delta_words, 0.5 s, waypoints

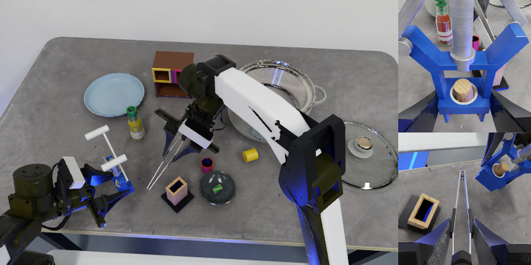R -60 573 345, -54 74 -40, -83 -39 40, 22. L -176 609 289, 75 42 51, 56 0 -83, 46. Camera 726, 1 81 58, 100 -1 0

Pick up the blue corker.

R right 3 up 12 near 9 tipaway 18 ccw 13 tipright 1 close 22 L tipaway 0 close 46
